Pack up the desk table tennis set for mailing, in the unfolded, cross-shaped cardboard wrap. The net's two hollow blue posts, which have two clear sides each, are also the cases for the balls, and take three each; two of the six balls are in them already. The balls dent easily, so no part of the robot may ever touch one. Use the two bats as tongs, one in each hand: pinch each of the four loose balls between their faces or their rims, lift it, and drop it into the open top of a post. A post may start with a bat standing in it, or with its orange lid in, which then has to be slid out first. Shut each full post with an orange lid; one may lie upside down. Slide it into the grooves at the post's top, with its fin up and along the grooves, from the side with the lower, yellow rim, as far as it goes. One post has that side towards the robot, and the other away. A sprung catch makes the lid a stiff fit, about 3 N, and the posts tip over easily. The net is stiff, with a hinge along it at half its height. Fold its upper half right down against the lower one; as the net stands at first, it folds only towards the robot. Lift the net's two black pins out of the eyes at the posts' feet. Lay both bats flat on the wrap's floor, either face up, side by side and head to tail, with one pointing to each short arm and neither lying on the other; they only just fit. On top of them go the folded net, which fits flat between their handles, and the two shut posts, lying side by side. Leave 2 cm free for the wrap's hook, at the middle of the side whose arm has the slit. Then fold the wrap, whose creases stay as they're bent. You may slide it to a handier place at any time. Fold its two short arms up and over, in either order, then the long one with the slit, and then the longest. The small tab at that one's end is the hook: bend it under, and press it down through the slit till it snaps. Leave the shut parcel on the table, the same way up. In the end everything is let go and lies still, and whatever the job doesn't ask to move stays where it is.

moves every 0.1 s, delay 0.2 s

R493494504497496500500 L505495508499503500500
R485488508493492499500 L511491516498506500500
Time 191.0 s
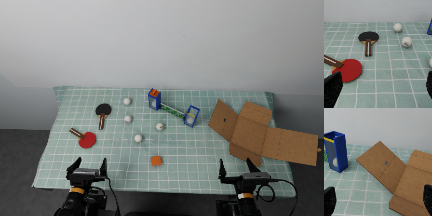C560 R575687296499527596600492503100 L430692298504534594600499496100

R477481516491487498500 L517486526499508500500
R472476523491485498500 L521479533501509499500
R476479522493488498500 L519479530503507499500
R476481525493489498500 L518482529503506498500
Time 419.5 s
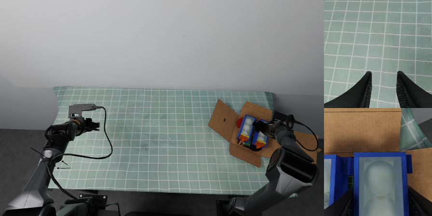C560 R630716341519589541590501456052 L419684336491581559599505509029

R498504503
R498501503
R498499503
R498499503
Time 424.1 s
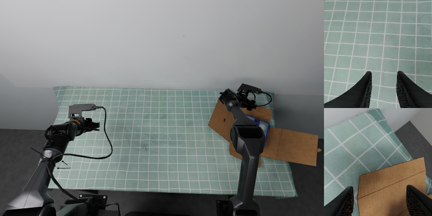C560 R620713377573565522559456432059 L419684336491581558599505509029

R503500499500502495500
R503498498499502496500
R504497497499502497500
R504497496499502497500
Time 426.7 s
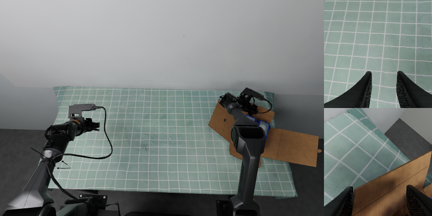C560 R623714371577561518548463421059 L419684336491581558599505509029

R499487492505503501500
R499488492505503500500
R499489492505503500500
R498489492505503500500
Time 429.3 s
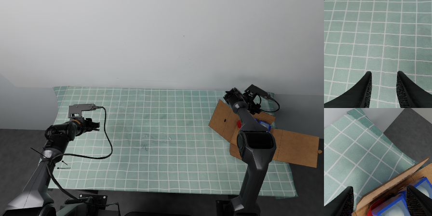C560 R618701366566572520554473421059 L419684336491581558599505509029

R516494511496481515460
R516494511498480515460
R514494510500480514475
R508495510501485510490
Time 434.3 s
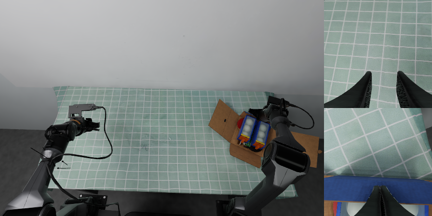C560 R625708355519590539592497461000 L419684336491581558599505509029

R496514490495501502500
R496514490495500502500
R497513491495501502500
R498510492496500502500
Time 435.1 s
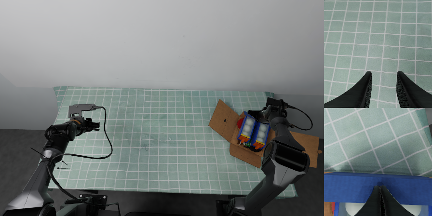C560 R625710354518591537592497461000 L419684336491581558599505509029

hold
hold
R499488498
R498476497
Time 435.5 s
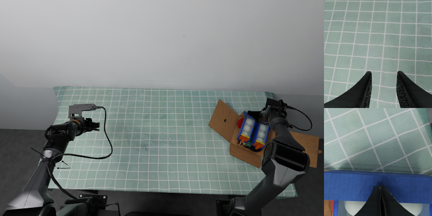C560 R625711354518591536592497461000 L419684336491581558599505509029

R492474485499500500500
R488471478
R491470486506500497500
R491476484507500496500
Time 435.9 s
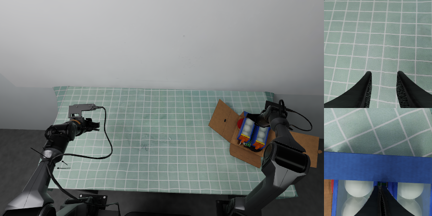C560 R621711347514595528592498461000 L419684336491581558599505509029

R490481481507500496500
R489483479507500496500
R489482479509500495500
R489481479510499495500
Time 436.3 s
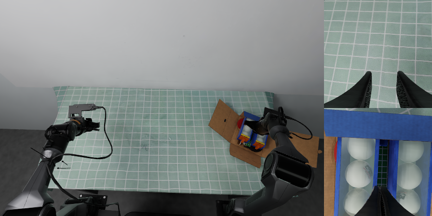C560 R615710335513596525591498460000 L419684336491581558599505509029

R490481480510499495500
R490481480509499495500
R490482479509500495500
R490483480508500496500
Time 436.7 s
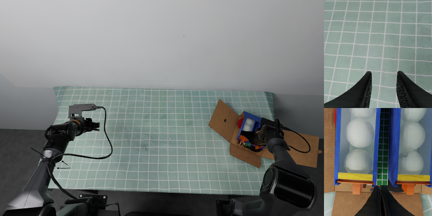C560 R609710323513596524591498459000 L419684336491581558599505509029

R490487479508500496500
R489491479508499496500
R490494480508499497500
R491497484508499497500
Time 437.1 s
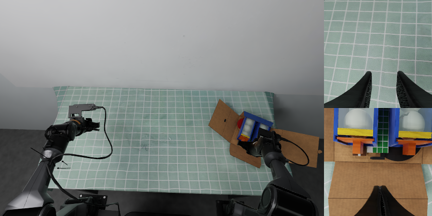C560 R603710311513596523591497459000 L419684336491581558599505509029

R493498489508499497500
R495498493509499497500
R498496498509499496500
R500493503509498496500
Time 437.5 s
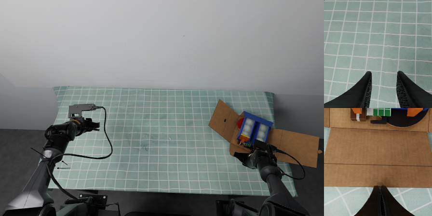C560 R597714299512597521591497459000 L419684336491581558599505509029

R501492507509498496500
R502491509509498496500
R502491510509499497500
R503491510509499497500
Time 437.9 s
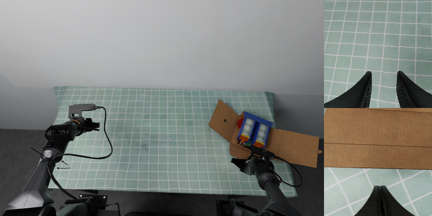C560 R595717294512597520591497459000 L419684336491581558599505509029

R503491510510499497500
R503491511510499497500
R503491512510499497500
R504489514509499496500
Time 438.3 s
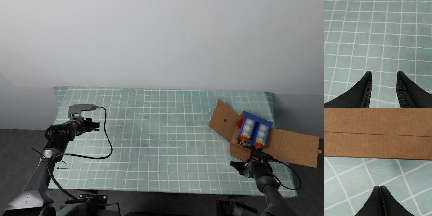C560 R594718292512597520591497459000 L419684336491581558599505509029

R505488517509499496500
R506487518509499496500
R506487518509499497500
R506487518509499497500
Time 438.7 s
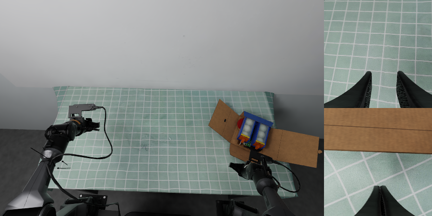C560 R593719290512597520591497459000 L419684336491581558599505509029

R506487518509499497500
R505489516508499497500
R503492512506499498500
R502495507503499499500
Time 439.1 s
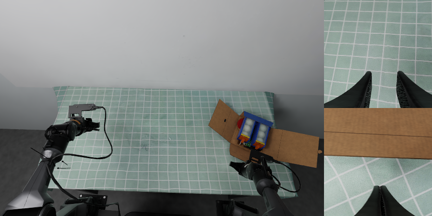C560 R594717292513596524591497459000 L419684336491581558599505509029

R501498503
hold
hold
hold
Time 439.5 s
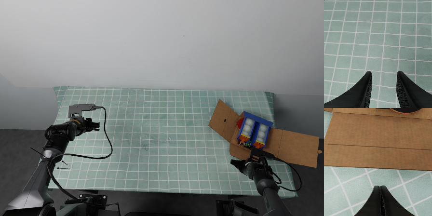C560 R595716295515595528592498461000 L419684336491581558599505509029

R503510503
R506520507
R508525510500501500500
R508527510500501500500
R508511510502501499500
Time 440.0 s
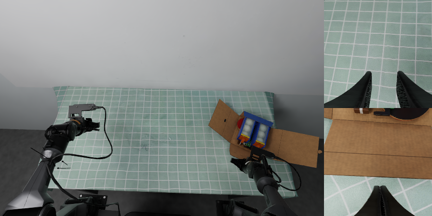C560 R596718298515594530592498461000 L419684336491581558599505509029

R508494512504501498500
R508482514505501497500
R510476518507500497500
R511475520508500496500
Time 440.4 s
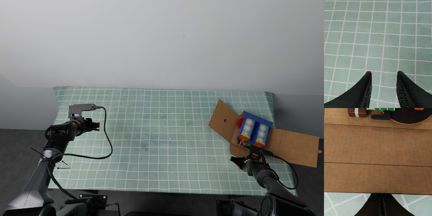C560 R598721301516594531592498460000 L419684336491581558599505509029

R511476521509500496500
R512479522508500497500
R513481524507500497500
R514484526505500497500
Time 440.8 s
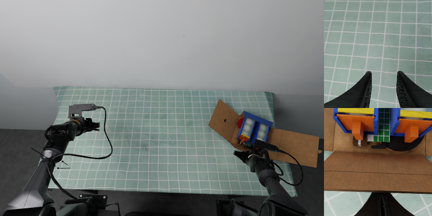C560 R602714307520590540592497460000 L419684336491581558599505509029

R514488527
R510490519
R506490510
R503490504
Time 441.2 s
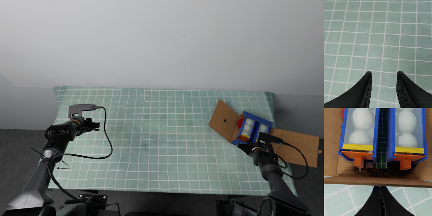C560 R606708316522586545592497460000 L419684336491581558599505509029

R503491503
R504496505
R504503505
R504509505
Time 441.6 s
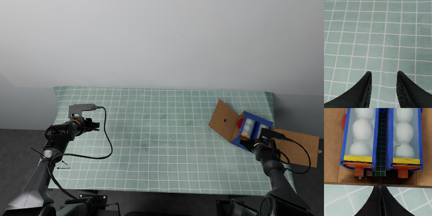C560 R607705318523586545592497460000 L419684336491581558599505509029

R505511508
R506511510
R506513510
R505515507
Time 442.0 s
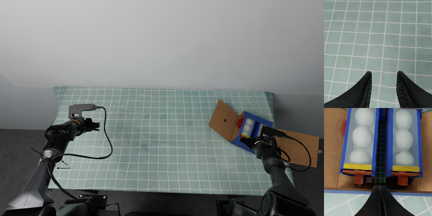C560 R608705321523586546592497460000 L419684336491581558599505509029

R504516505
R503516502
R502516501497501501500
R501516500497501501500
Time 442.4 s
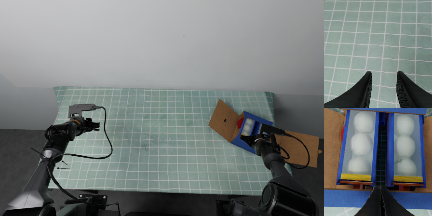C560 R610707324523585547592497460000 L419684336491581558599505509029

R501517499497501502500
R501515499497500501500
R500513498497500501500
R500511497497500501500
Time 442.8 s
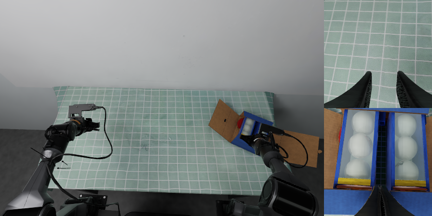C560 R611710325523585546591497460000 L419684336491581558599505509029

R499510496
R499509496
R499509496
R499508496
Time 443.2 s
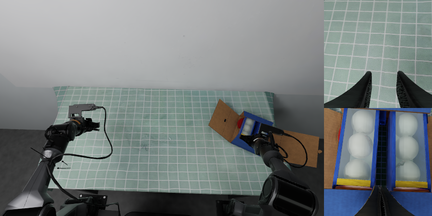C560 R611710325523586546592497460000 L419684336491581558599505509029

R499506496
R499505496
R499504496
R499504497
